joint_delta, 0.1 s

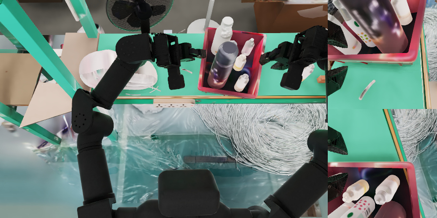R joints -113 -47 86 -49 -10 -70 96, 561 -341 650, 32 10 -94, 26 95 19, 37. L joints -98 16 -66 -58 -22 -47 -62, 607 -78 634, 39 -56 -73, 14 82 -55, 36. Camera 50 47 1451, 38 1 -93, 0 -100 -1

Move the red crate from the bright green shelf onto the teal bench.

R526490516465577522402499 L512457481555455495549499
